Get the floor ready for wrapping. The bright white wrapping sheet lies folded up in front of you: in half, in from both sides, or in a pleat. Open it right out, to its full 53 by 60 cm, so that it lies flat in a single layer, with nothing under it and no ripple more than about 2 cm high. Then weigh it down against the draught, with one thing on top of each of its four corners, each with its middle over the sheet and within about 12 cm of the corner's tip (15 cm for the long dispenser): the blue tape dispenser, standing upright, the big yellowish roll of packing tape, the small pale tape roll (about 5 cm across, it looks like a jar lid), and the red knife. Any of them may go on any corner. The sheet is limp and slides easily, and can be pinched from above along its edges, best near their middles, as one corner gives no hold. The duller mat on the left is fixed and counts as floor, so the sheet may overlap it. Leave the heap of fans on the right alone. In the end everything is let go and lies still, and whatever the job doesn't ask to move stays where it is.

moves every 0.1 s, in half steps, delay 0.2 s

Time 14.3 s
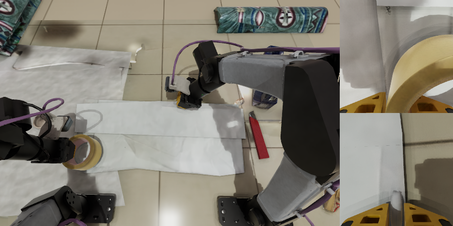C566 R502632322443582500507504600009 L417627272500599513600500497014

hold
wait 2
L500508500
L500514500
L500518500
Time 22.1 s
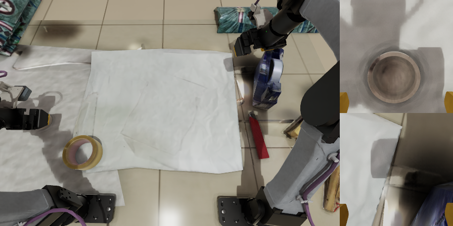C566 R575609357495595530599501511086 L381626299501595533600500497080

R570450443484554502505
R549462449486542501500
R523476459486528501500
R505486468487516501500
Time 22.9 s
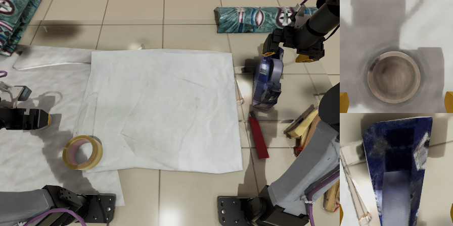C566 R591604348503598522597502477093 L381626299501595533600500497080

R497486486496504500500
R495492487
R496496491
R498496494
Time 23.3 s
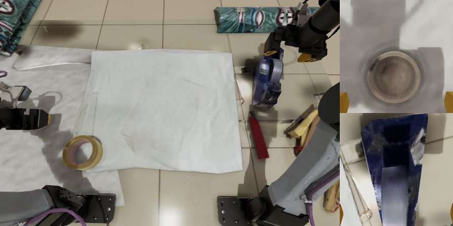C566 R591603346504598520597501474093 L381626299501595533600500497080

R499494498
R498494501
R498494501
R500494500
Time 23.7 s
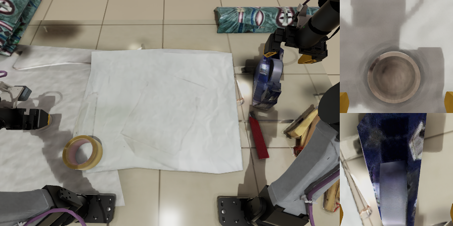C566 R591603345504598518596501474093 L381626299501595533600500497080

R500494500
R500494500
R498494501
R500494500
R500496500
R500496500
R500496500
R499496498
R499496498
R499496498
R499496498
R499516492 L499516503
R497538486500496500500 L496532506
R500568494 L495544509
R503588514507496497500 L496550512
R507586529511496496500 L500548511
R508574538513496495500 L504544509
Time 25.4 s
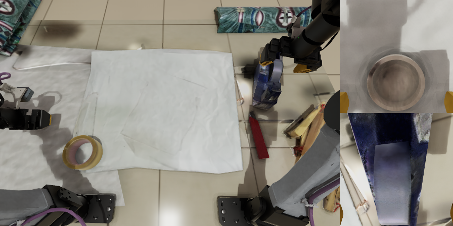C566 R590612340502599513597501474093 L380630300502595532600499497080

R512550542516496496500 L505532507
R513546538511496496500 L506520504
R509538529506496498500 L507514502
R505534519 L510512498
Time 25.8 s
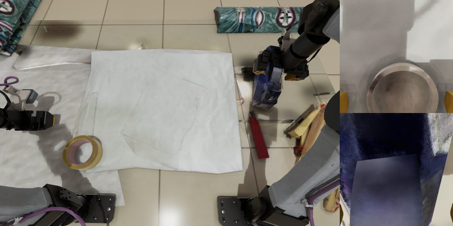C566 R590620342504598517597501474093 L379634301501595533600500497080

R503532514 L512514497
R503534512 L511514496
R502534510 L512512497
R504534509 L508506499
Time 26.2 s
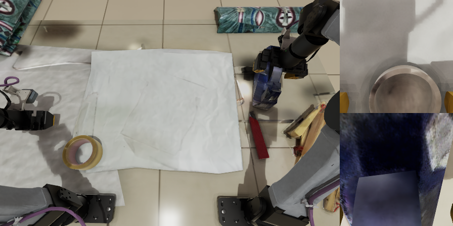C566 R591620343504598520597501474093 L380635301501594533600500497080

R503534507 L504504500
R501528504 L506504498
R499516503 L505504496
R499502503 L505504496
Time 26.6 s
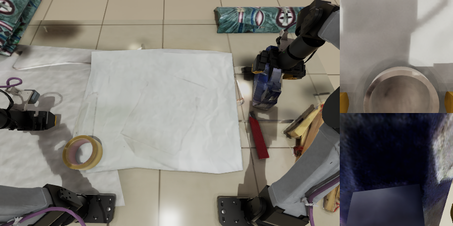C566 R591624344504598518597501476093 L380635301501594533600500497080

R501496502 L505504496
L505504496
L505504496
L505502496
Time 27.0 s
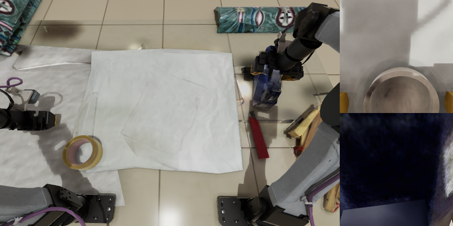C566 R591625344504598518597501476093 L380635301500594533600500497080

L505504496
L505504496
R500498500502502499460 L505504496499500498463
R500496500502502499460 L505502496499500498463
R500498500500502500467 L504502494499500498481
R498498501501500502485 L504502494499500498487
R496498501501500502486 L504502494499500498487
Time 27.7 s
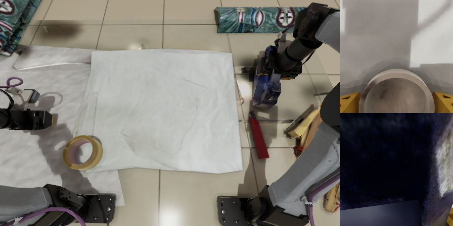C566 R592625344505598518597500476056 L380635302500594534600501497057

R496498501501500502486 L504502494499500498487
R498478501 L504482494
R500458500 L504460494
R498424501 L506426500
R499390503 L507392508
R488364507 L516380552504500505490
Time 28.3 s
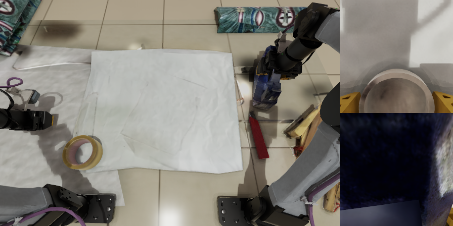C566 R592624344505599517597500476056 L381635300502595531600498497057

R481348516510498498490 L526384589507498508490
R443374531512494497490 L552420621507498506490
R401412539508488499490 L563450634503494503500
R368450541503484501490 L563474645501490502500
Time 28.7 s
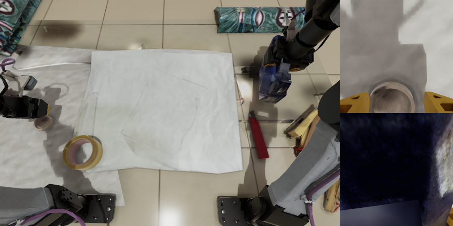C566 R591608346505598517597500476056 L387621312502594533600500493043

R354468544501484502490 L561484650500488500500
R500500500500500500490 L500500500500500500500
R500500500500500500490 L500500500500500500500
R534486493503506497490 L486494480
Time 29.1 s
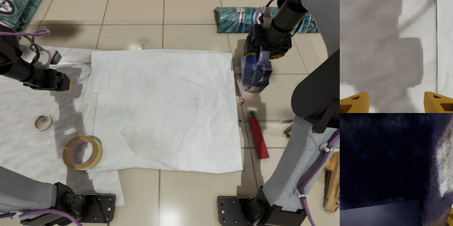C566 R567610353500599514599502490056 L401622332504595531599499490043

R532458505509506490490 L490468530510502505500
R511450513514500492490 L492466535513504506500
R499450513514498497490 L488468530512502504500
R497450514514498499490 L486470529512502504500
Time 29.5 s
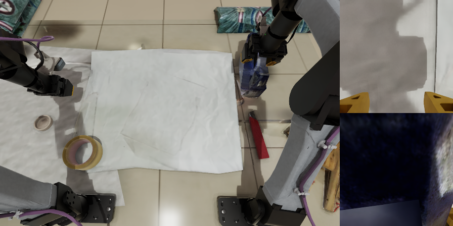C566 R574614350501600509599500485056 L400625325506597526600496492043

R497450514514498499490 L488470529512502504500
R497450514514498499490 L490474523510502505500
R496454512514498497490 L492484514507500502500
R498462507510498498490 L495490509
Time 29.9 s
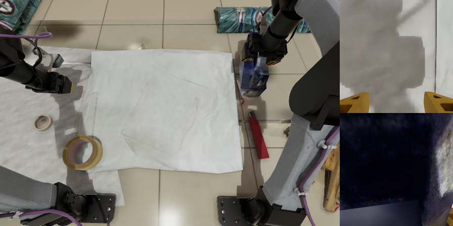C566 R574613351502599510599500485056 L399622328504596529600498492043

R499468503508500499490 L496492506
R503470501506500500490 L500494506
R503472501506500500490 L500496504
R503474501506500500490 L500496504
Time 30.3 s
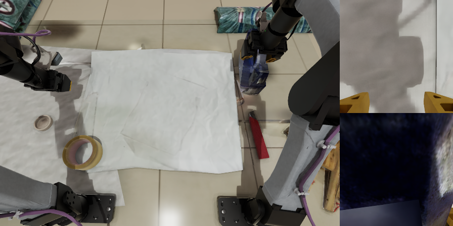C566 R573612352502599512599500486056 L399622329504595529600498492043

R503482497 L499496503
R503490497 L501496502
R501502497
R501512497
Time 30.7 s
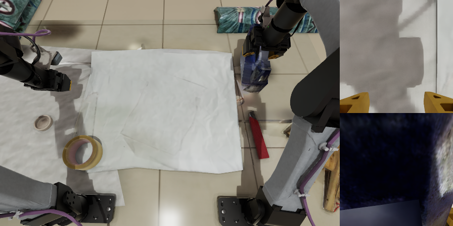C566 R573607352502599516599500486056 L399622329504595530600499492043

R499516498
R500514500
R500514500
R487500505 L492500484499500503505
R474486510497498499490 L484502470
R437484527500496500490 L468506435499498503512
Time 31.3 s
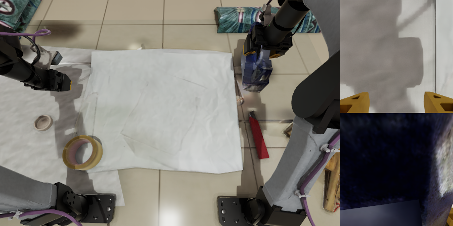C566 R573606352502599516599500486056 L399622329504595530600498491045

R397500545500492500490 L452510401496496501510
R387548546494492500490 L445514376494496502517
R392588536487494501490 L443516372494498502512
R435624515481500501490 L454518383494502502514
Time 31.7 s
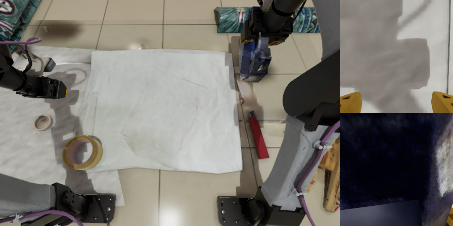C566 R561596358502597525600500492056 L392622318502595530600499494063

R477632507485506500490 L464518396496504501508
R509624512491510499490 L478516421496506501508
R520596518501510497490 L488514436497506499500
R516542530512510497490 L499510460497506499500
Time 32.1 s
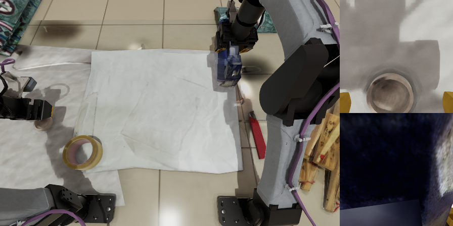C566 R550615356500599512600501497056 L383624302500596529600501496078

R514512535516508498490 L509510473
R511496528514508499490 L514510480
R511496517510508498490 L514510482
R513498510506508498490 L514510482
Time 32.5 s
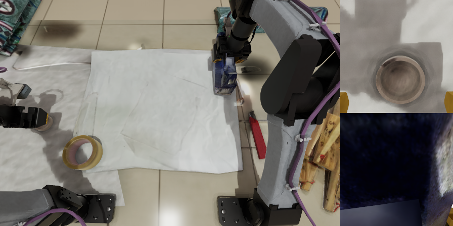C566 R551620359500599514600501496056 L381624299500596529600502494080

R513498506503508497490 L512510482496498495500
R512498504503506497490 L509508486
R510498505 L505504490
R508498503 L505502491
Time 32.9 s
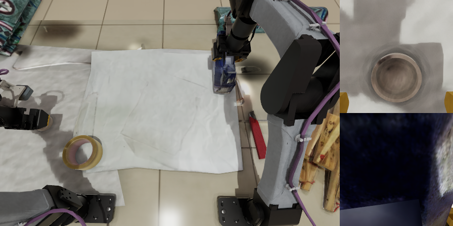C566 R551620359500599515600501494056 L382624298501596529600501493080

R503494503 L504502494
R499494503 L503502497
R498494501
R498494501
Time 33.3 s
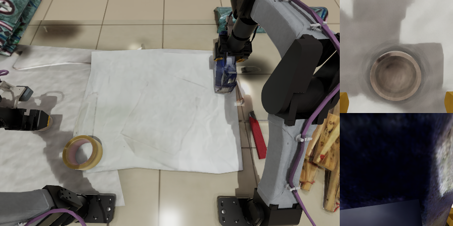C566 R553621360502599516600500493056 L382625297501596529600501494080

R497494499
R498494501
R498496501
hold
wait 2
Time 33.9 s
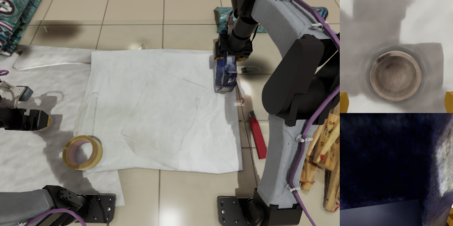C566 R553620360502599517600500492056 L383625297501596528600501494080

R497510499 L500518500
R497520499 L496534501
R497528499 L496548506
R498534501 L492554514
R499530503 L490552519
R498526505 L491548521
R498524505 L491532521
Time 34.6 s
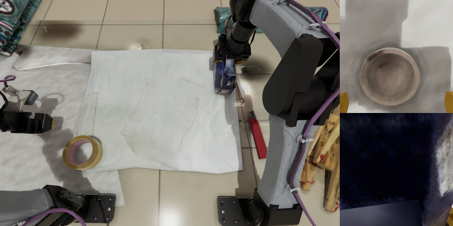C566 R553623359502599516600500492056 L383631296503596526600499494080

R498526505 L492522518
R498526505 L495516515
R498526505 L496516512
R498524505500500500531 L498516512
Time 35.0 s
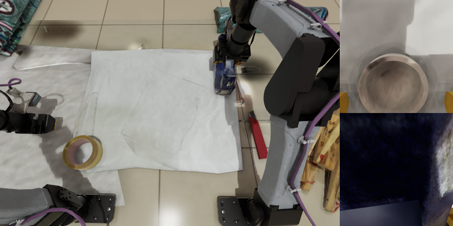C566 R553624359502599517600500492056 L383633297502596527600500494080

R497524503498500501531 L500516511
R498526501498500501521 L501514508
R499544486487500501500 L500508504
R499558477480500499500 L501502504
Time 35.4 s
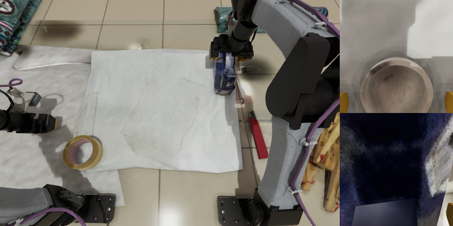C566 R552619362501597525600501492085 L382634298502596528600500495080

R499556475480500499500
R501554476480500499500
R502552478482500498500
R500524478485500500500
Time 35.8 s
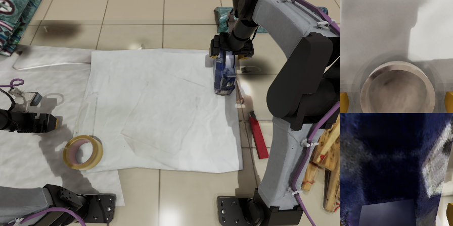C566 R552620362501597524600501492085 L382635299501596528600500495080

R500486483489500500500
R501430487
R500386494
R505364470504498500500
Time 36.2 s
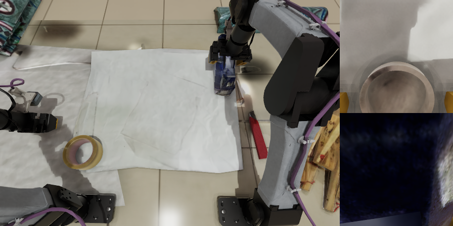C566 R553623359502599517600500492085 L382635299501596528600500495080

R514364437
R529408377500496500488
R543420352509494501488
R553428346522492502485
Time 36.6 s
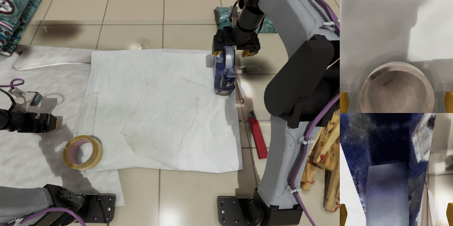C566 R553611353502599514600499493080 L382635299501596528600500495080

R553428378537490502491
R549448399542488503487
R544468399539486502491
R539502403536486503494
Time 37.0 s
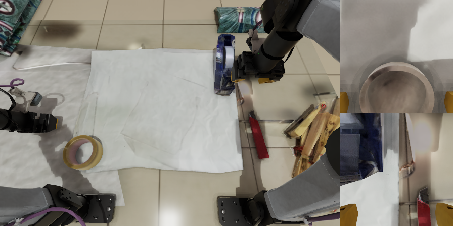C566 R563607321503599513600498493062 L382635299501596528600500495080

R535526409533486502500
R530548424533484502500
R529560437532484500500
R524552458534484499500
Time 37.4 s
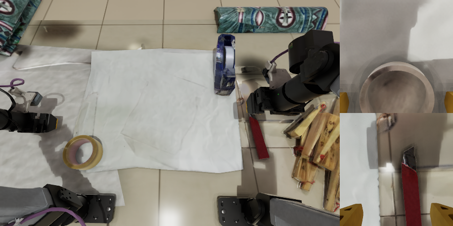C566 R570615298501599517600500495056 L382635299501596528600500495080

R523542476534484499500
R519520499535486497500
R516508509533486496500
R509490524531488496500
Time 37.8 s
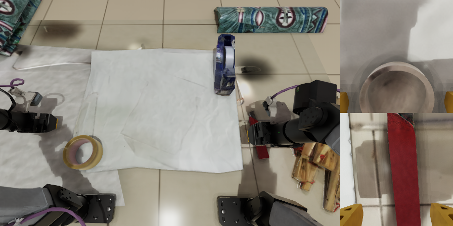C566 R573629284499598520600502497056 L382635299501596528600500495080

R506478532526490496500
R506472536525492497500
R504474533523494498500
R503474529521494498500
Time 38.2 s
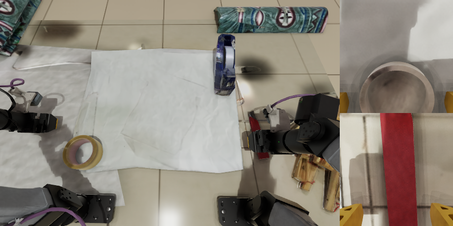C566 R574631284499597524600501500056 L382635299501596528600500495080

R502474527519494499500
R502478523514496499500
R502486516511498500500
R502492510506498500500
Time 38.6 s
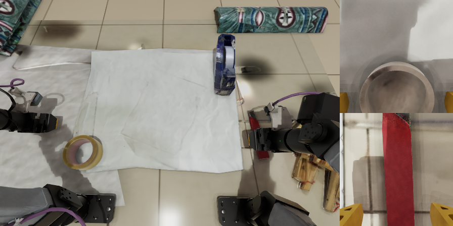C566 R574628286499595530600501502056 L382635299501596528600500495080

R501492508
R500496504
R501498504
R501498504
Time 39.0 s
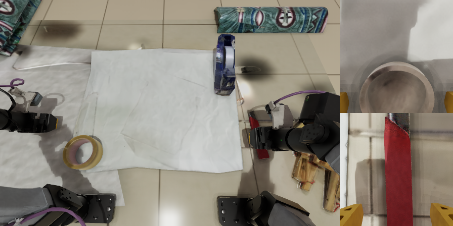C566 R574628287498595532600501503056 L382635299501596528600500495080

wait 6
R502512510 L498500501502500499463
R503526518500498500500 L500500500502500499463
R504538522 L500500500500500500481
R503546518 L500502500500500500488
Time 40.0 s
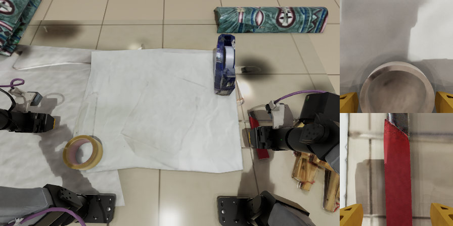C566 R575628288499594533600501503056 L382635298501596528600500495056

R499544513 L500502500500500500488
R496544506 L500500500500500500488
R492538497
R492530490
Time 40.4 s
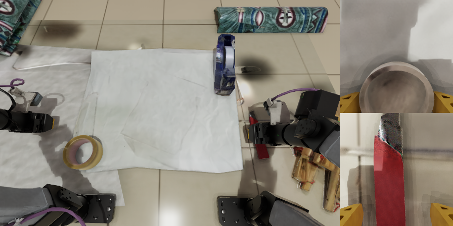C566 R576633293499594535600500503056 L382635298501596528600500495056

R490522487
R491522482494500502500
R490524480493500503500
R491520482493500503500
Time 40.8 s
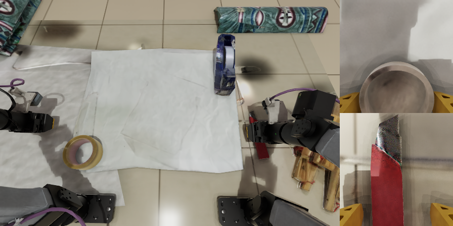C566 R576634294499593536600499504056 L382635298501596528600500495056

R494512490
R497506493
R497506493
R497506493
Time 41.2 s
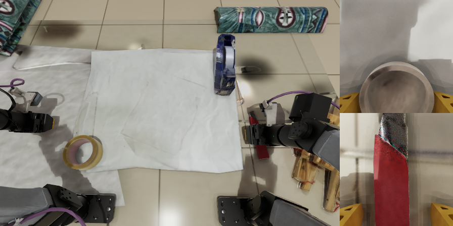C566 R575635292498594534600500504056 L382635298501596528600500495056

R497506493496500501460 L500480500
R497506493496500501460 L500458500
R496504491496500501479 L501422508
R498502490496500501488 L504390516
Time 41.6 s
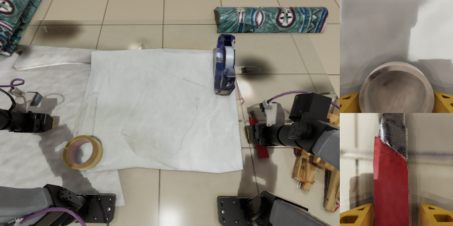C566 R575635293498594535600500504028 L382635298502596527600500495056

R498502490496500501488 L516382558506500504490
R498502490496500501488 L537398589506500504490
R498502490 L561436618
R498502490 L573466632499494498490
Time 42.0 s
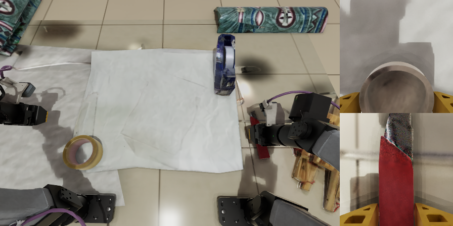C566 R575635293498594535600500504028 L384622306501596529600501492056

R498482490 L571488644497490497490
R499460492 L567494648497486497490
R489426489 L562488652498484501490
R482396492 L561484655501484502490
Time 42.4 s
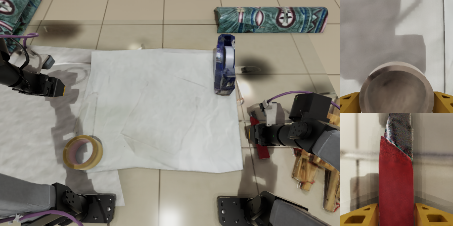C566 R575635292498594534600501504028 L398620329504596528599500488056

R448394484506502498490 L564484651501486502490
R416410471509506494490 L566488646498486501490
R394448449505510496490 L559498629496488501490
R396478438501516497490 L555506612496488500490
